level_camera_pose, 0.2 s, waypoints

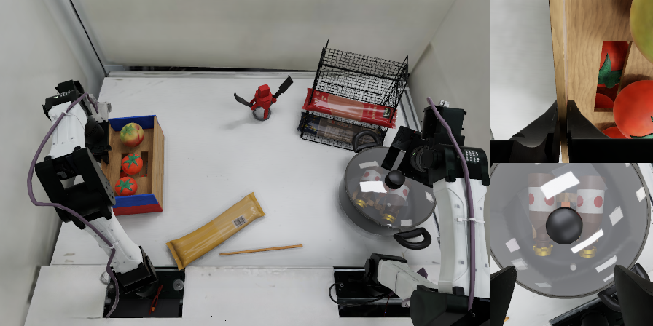R 402 712 380, 28 82 50, 88 -1 -47, 87. L -402 843 487, -2 99 16, 99 0 11, 5. Camera 951, 1 87 49, 100 -1 0
R600678345528582550588499453087 L400711372498599516599500511005

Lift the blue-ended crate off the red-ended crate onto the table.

L400708372498599517599500511000
